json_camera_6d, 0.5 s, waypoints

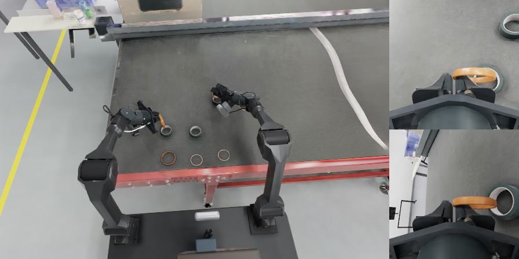R 101 -189 1055, -67 -34 66, 52 42 74, 4. L -179 -62 1009, 45 -8 89, 47 87 -16, 3. Camera 936, -2 -48 -87
{"right": {"position": [0.101, -0.189, 1.055], "rotation": [0.529, -0.843, 0.102, 0.524, 0.418, 0.742], "gripper": 0.004}, "left": {"position": [-0.179, -0.062, 1.009], "rotation": [0.756, -0.491, -0.432, 0.471, 0.867, -0.161], "gripper": 0.003}}

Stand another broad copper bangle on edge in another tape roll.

{"right": {"position": [0.109, -0.189, 1.068], "rotation": [0.572, -0.814, 0.107, 0.525, 0.463, 0.715], "gripper": 0.000}, "left": {"position": [-0.169, -0.043, 1.018], "rotation": [0.717, -0.545, -0.435, 0.474, 0.838, -0.269], "gripper": 0.000}}
